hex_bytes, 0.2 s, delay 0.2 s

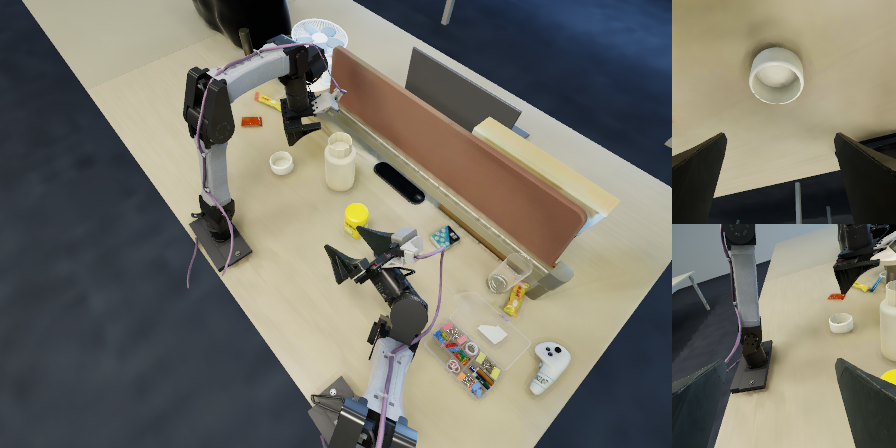R 17 592 313, -57 -26 78, 73 28 63, 86. L -139 712 739, 3 100 2, 17 2 -98, 86. Camera 877, -1 86 51, 100 1 0

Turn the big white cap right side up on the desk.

80080080080080080000975F7F28B17CA7B07A0012
